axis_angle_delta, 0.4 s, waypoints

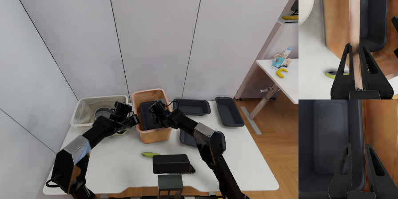R 423 -16 140, 70 5 -71, 12 -99 5, 21. L 354 128 178, 54 -37 -75, 13 -85 51, 12. Camera -83 43 815, 69 1 -72, -2 -100 -3

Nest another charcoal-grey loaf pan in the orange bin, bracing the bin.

right position: -2.3 -3.5 6.8; rotation: 0.78 -0.52 -0.35 5.5; gripper: 2.1
left position: 0.0 0.0 0.0; gripper: 0.0
